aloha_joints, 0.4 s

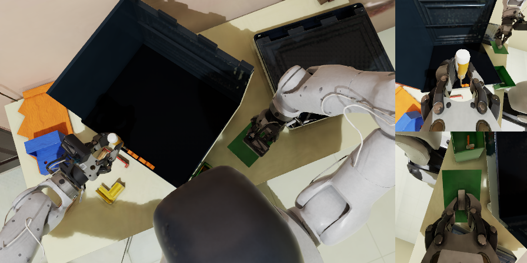R joints -103 60 73 -127 -47 -31 -31, 230 -242 138, -16 51 -85, 96 27 -2, 15. L joints -54 -34 72 -115 8 -27 30, 403 108 270, 30 -92 -24, -95 -32 6, 26. Camera 169 -7 1166, 16 -10 -98, -51 -86 0
[-0.943, -0.598, 1.262, -2.000, 0.140, -0.469, 0.527, 0.21, -1.790, 1.053, 1.283, -2.222, -0.813, -0.542, -0.543, 0.12]

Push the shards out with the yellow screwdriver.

[-0.943, -0.543, 1.231, -2.092, 0.238, -0.505, 0.499, 0.00, -1.790, 1.053, 1.283, -2.222, -0.813, -0.542, -0.543, 0.00]
